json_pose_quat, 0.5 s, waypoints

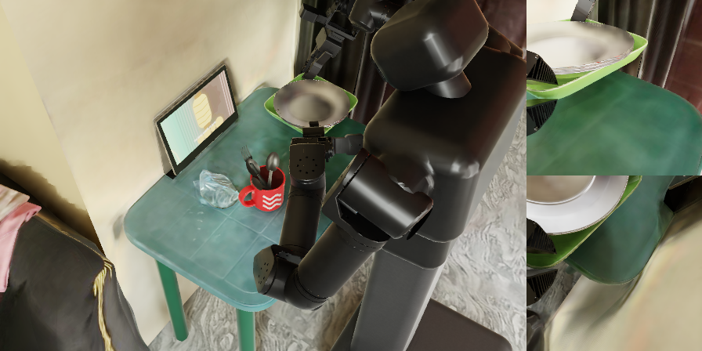R 498 -391 63, 31 41 -86, 61 -78 -15, 15. L 344 -185 58, 35 -73 -59, -37 47 -80, 15. Camera -160 805 1138, 37 -55 -75, -83 -56 0
{"right": {"position": [0.498, -0.391, 0.063], "rotation": [0.154, -0.918, -0.294, -0.219], "gripper": 0.015}, "left": {"position": [0.344, -0.185, 0.058], "rotation": [0.071, -0.253, 0.855, -0.448], "gripper": 0.015}}

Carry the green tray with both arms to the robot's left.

{"right": {"position": [0.500, -0.392, 0.108], "rotation": [0.151, -0.916, -0.296, -0.224], "gripper": 0.000}, "left": {"position": [0.345, -0.187, 0.105], "rotation": [0.075, -0.249, 0.851, -0.456], "gripper": 0.000}}
